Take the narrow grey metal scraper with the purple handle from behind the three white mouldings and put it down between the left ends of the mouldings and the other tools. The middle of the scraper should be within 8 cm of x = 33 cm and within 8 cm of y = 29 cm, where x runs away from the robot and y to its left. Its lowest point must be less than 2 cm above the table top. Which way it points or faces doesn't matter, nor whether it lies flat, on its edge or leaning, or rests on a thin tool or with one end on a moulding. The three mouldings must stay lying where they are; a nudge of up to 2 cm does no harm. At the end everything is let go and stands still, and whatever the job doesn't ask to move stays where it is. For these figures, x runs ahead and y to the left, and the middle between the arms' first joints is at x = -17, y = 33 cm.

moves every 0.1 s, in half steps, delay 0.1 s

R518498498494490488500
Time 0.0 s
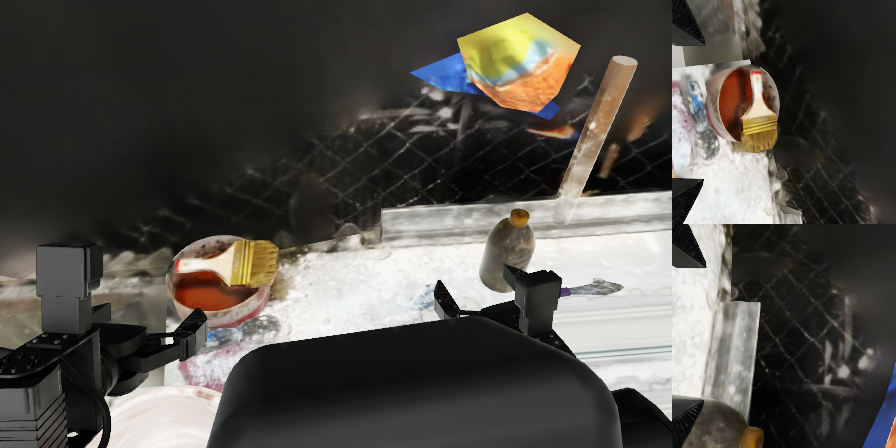C546 R546659373477524594597500524108e573655228 L439630337506558581600502491108e388633242

R540494497489480477500
R556482501491478471500e610472540
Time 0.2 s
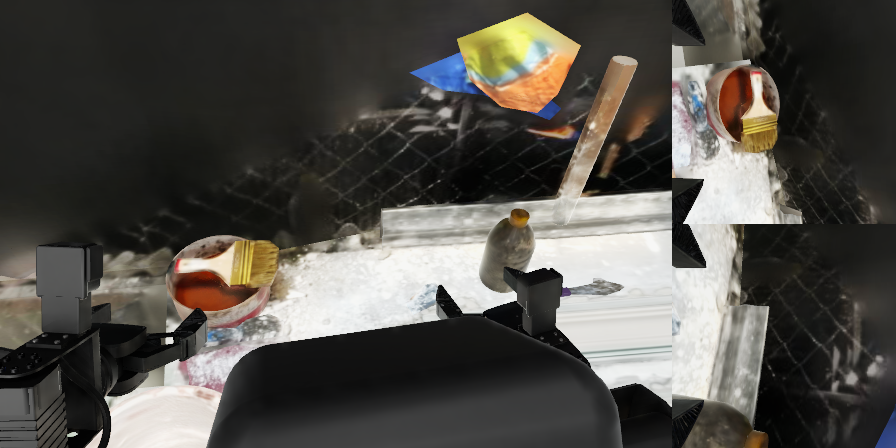C546 R547660372473529592596497529108e578654230 L439630337506558581600502491108e388633242

R555484503491478471500e610464542
R554486504489476470500
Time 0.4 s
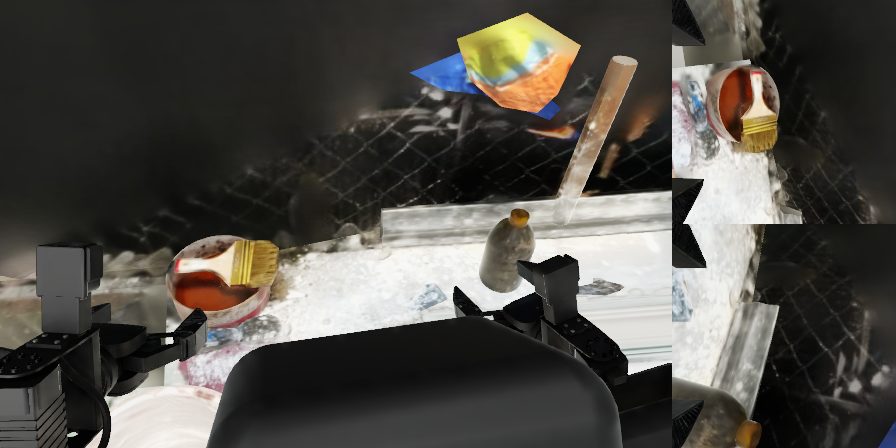C546 R552659372468535588592489538108e588651234 L439630337506558581600502491108e388633242

R554488504488476472500
R555488505489476470500
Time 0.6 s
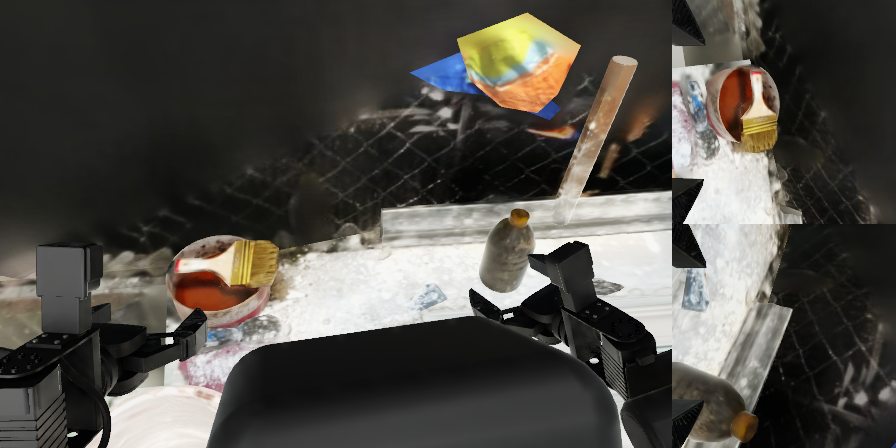C546 R557658371464543583586482547108e598647238 L439630337506558581600502491108e388633242

R557494507489478470500
R556496508488478472500
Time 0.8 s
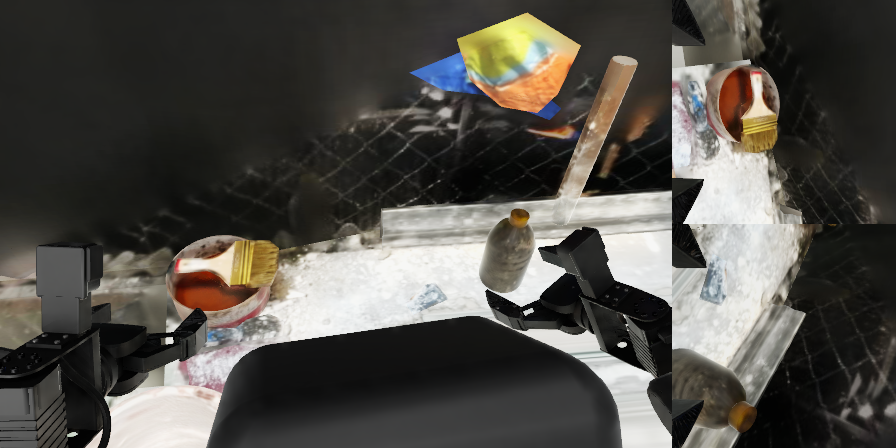C546 R562658371461550577579476556108e607641242 L439630337506558581600502491108e388633242

R556496508488478472500
R556494508488478472500
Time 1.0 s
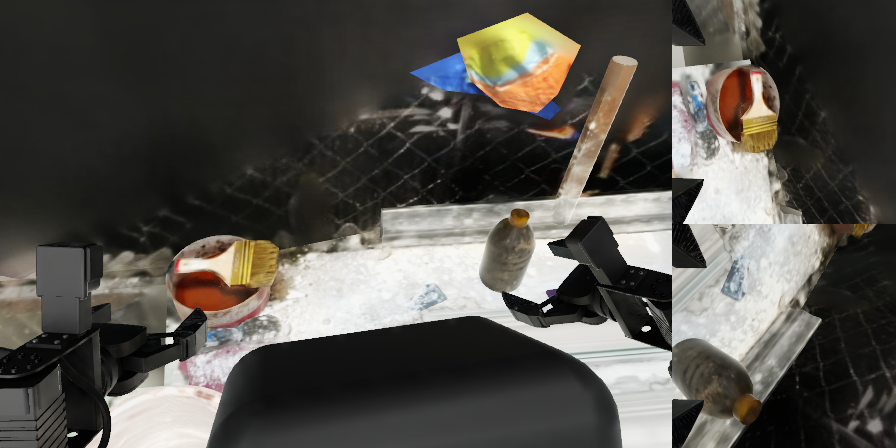C546 R567658372460558571572471564108e614634246 L439630337506558581600502491108e388633242

R556498508488478472500
R556498511488478472500
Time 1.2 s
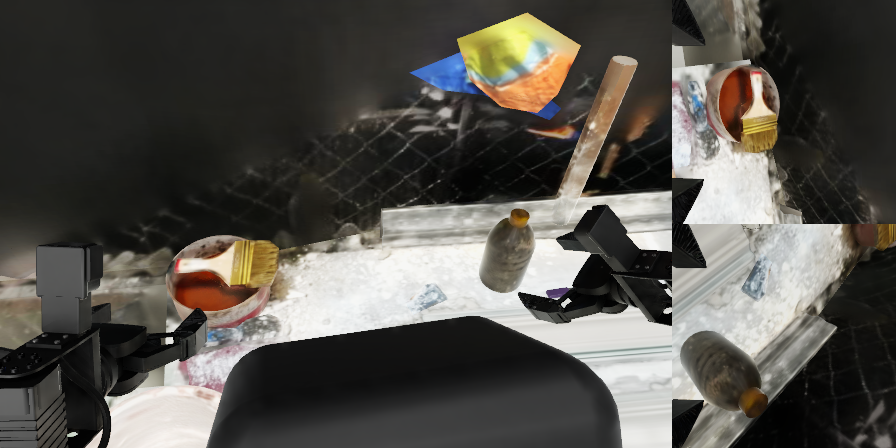C546 R572658372460565565563468571108e620626250 L439630337506558581600502491108e388633242

R555500513488476472500
R555502513488476472500
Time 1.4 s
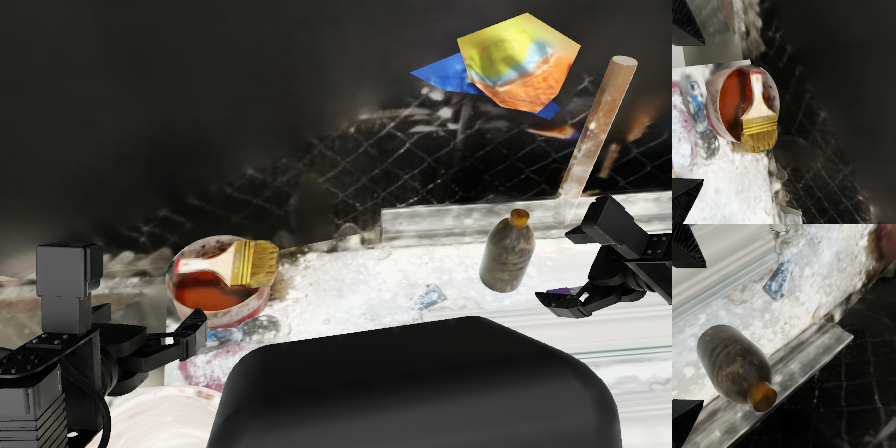C546 R577658373461571558553466578108e625618254 L439630337506558581600502491108e388633242

R553504511488478472500
R552504513488478472500
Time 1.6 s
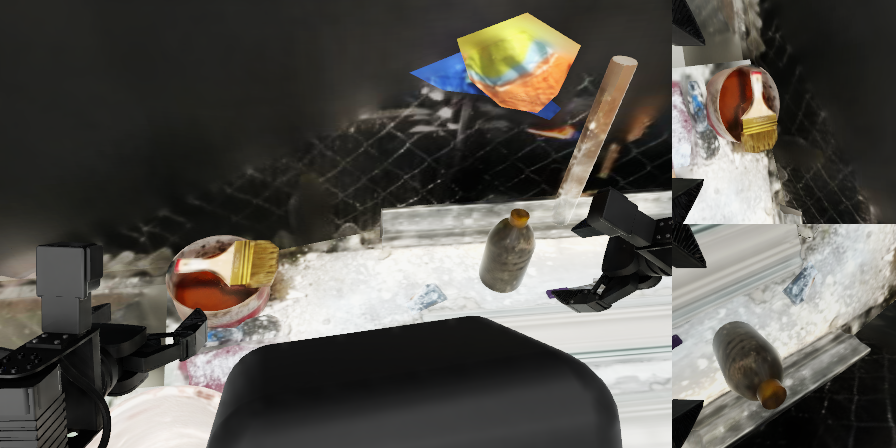C546 R582658373463578551542465584108e628610258 L439630337506558581600502491108e388633242

R552506513487476471500
R554508514487476471500
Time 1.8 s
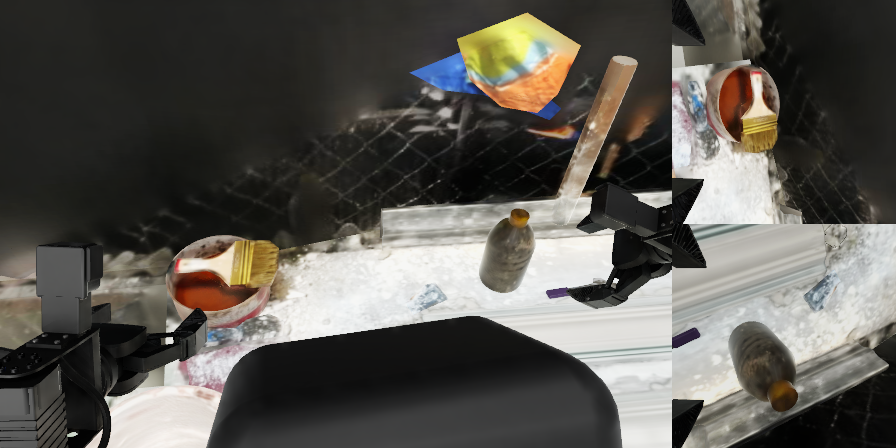C546 R587659374467583544531465589108e630602262 L439630337506558581600502491108e388633242

R554506517488478472500
R555504520488478472500
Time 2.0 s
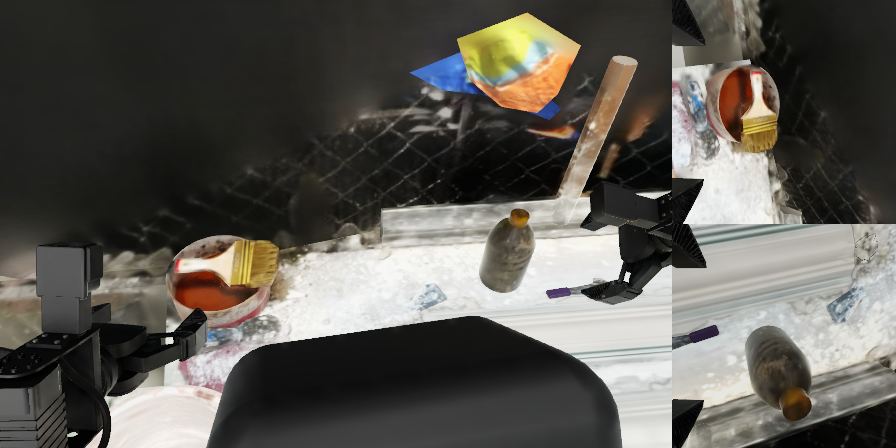C546 R593661375473589537519467593108e630596267 L439630337506558581600502491108e388633242

R541502525490476476500
R516498522497488488500
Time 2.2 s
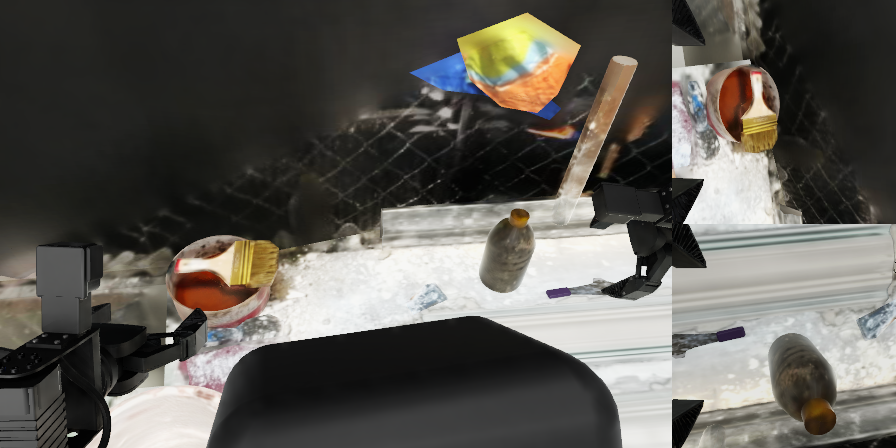C546 R599662376480593530507471595108e629598271 L439630337506558581600502491108e388633242

R518500520495490489500
R525506516492486484500
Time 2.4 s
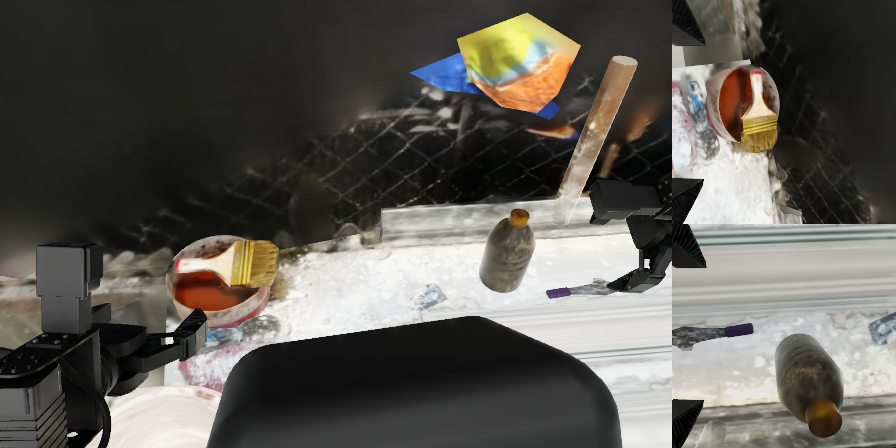C546 R601662378483595527501473596108e627602274 L439630337506558581600502491108e388633242

R522506518495486486500
R511500513497492493500
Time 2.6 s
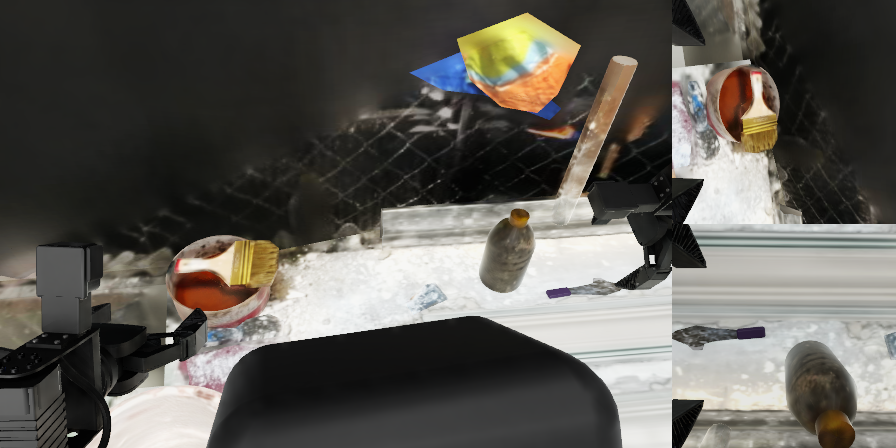C546 R603663379487596523494476597108e625604277 L439630337506558581600502491108e388633242

R510502510497494493500
R510506510496492492500
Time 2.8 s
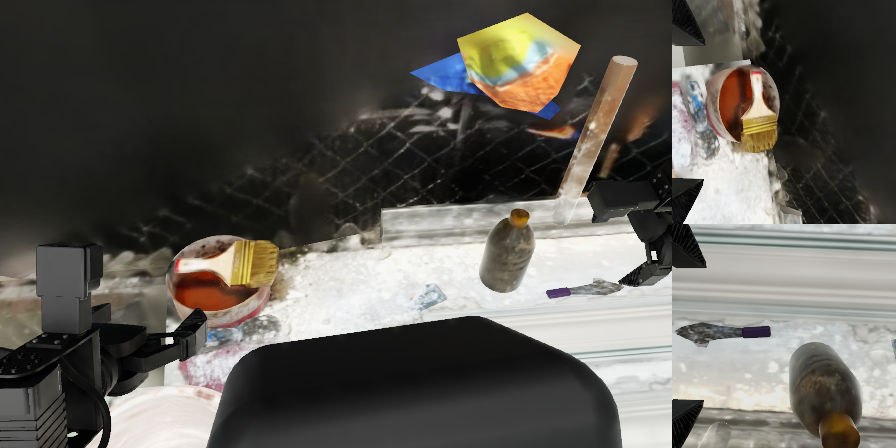C546 R605663380489597522491477597108e624605279 L439630337506558581600502491108e388633242

R510506510496492492500
R509504511497494493500
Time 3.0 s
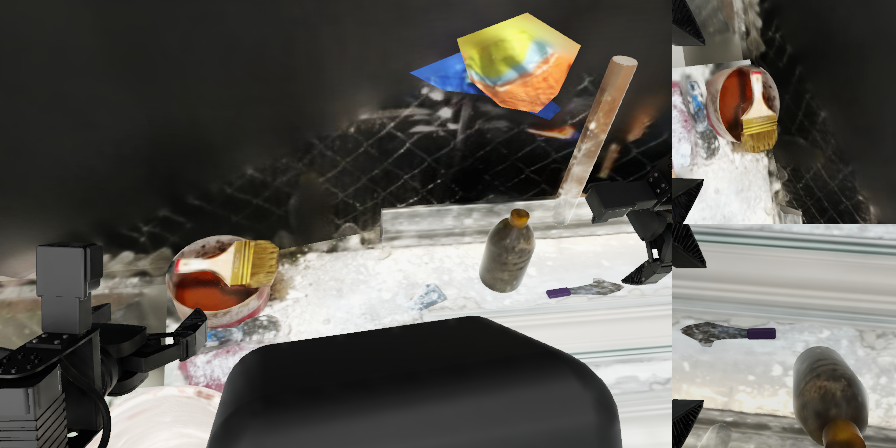C546 R606664381492598520487479597108e623606281 L439630337506558581600502491108e388633242

R510504510497494493500
R510506510496492492500
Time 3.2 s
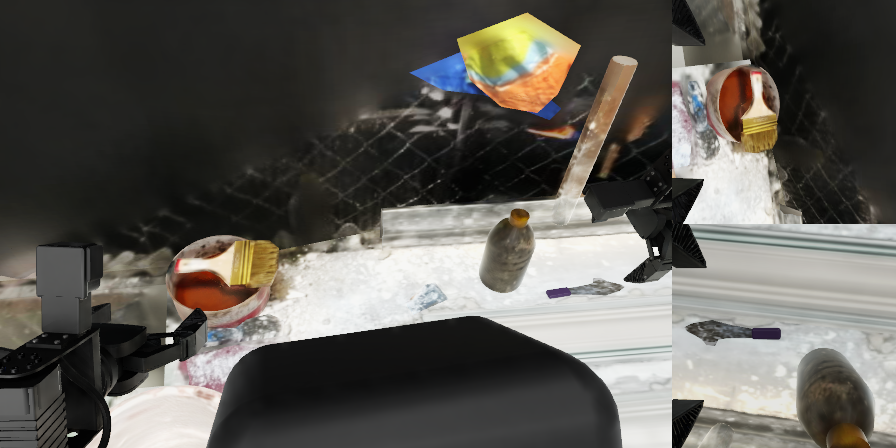C546 R607665382494598519484480597108e622606283 L439630337506558581600502491108e388633242

R507504507497496493500
R501500506
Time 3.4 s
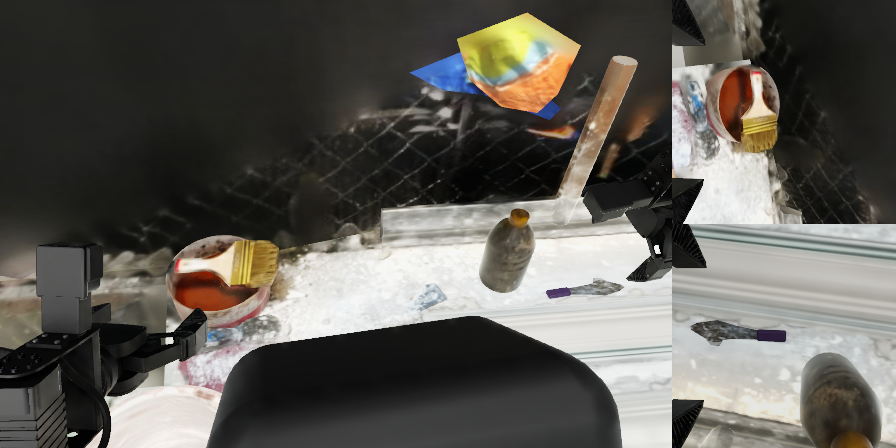C546 R608666383496598517481482597108e621607284 L439630337506558581600502491108e388633242

hold
hold
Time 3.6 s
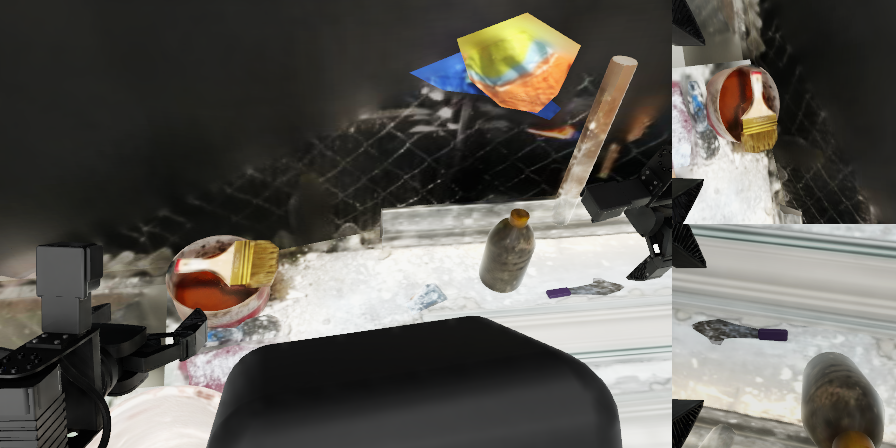C546 R608666383497598517481482597108e621607285 L439630337506558581600502491108e388633242

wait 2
R486528502495500504460
R475554504488500506460
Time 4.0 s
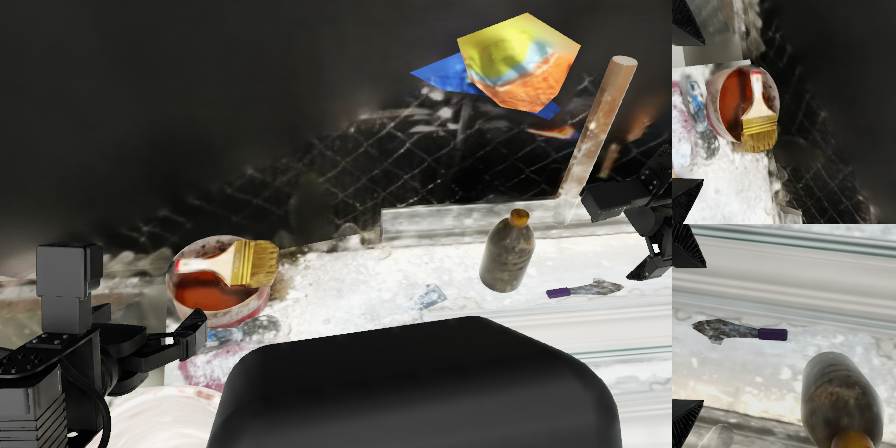C546 R608666383497599517481483597106e620608285 L439630337506558581600502491108e388633242

R479546502491500506460
R481538506492502504460
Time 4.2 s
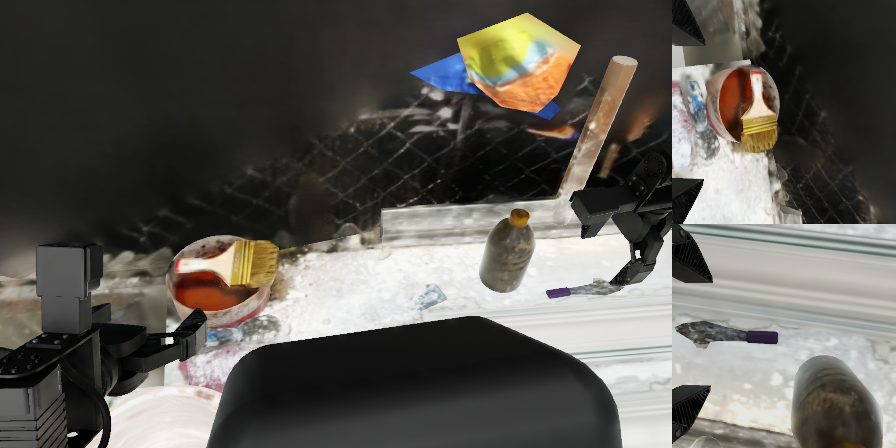C546 R605672383495599513482487597081e618610288 L439630337506558581600502491108e388633242

R483542507492502504460
R476544505491500506464
